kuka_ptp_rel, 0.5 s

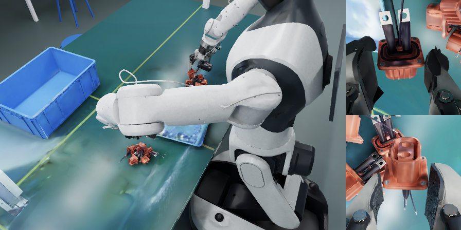R joints 39 -29 -67 -112 -71 -22 7, 386 -260 108, 29 35 -89, 84 35 41, 38. L joints -22 -45 53 -88 123 -5 42, 403 232 115, -7 -42 -91, -5 91 -41, 39. Camera -48 752 980, 32 -58 -75, -88 -48 0

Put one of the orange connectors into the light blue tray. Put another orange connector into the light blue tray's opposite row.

R: GRIP(24.9)
L: PTP_REL {A1 3.39, A2 -4.61, A3 -5.11, A4 1.41, A5 -17.83, A6 -18.72, A7 -8.12}
L: GRIP(24.7)
